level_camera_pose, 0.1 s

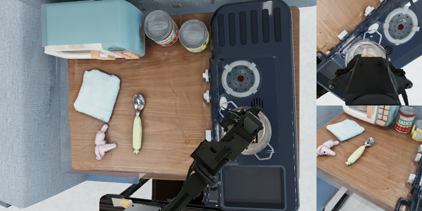R 5 642 -51, 3 100 2, 60 -3 80, 32. Camera 750, -26 97 -1, 97 26 0
R501661237503600502560497580032

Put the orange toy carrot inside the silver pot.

R502665236501600501561499579000
